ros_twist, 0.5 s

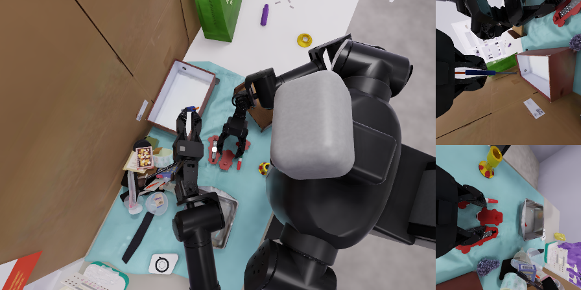R 218 -7 22, -10 70 -71, 99 14 0, 55. L 381 -46 289, 42 -88 -24, 88 32 36, 16. Camera 199 141 1059, 7 -16 -98, -91 -41 0

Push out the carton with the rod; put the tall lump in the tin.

right_twist: {linear: {x: 0.003, y: -0.003, z: 0.047}, angular: {x: 0.00, y: 0.01, z: 0.00}}
right_gripper: {position: 0.014}
left_twist: {linear: {x: 0.000, y: 0.000, z: -0.001}, angular: {x: 0.00, y: 0.00, z: 0.00}}
left_gripper: {position: 0.000}
